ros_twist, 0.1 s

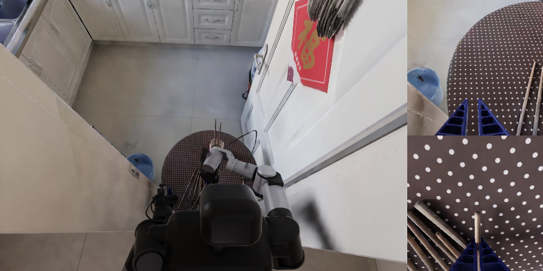R 290 22 14, -15 9 -98, -53 -85 0, 5. L 244 235 131, 82 0 -57, 0 -100 0, 13. Camera 37 37 1314, 39 0 -92, -2 -100 -1

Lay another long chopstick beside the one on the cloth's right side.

right_twist: {linear: {x: -0.005, y: -0.001, z: 0.067}, angular: {x: 0.00, y: 0.00, z: 0.00}}
right_gripper: {position: 0.000}
left_twist: {linear: {x: 0.000, y: 0.000, z: 0.000}, angular: {x: 0.00, y: 0.00, z: 0.00}}
left_gripper: {position: 0.013}
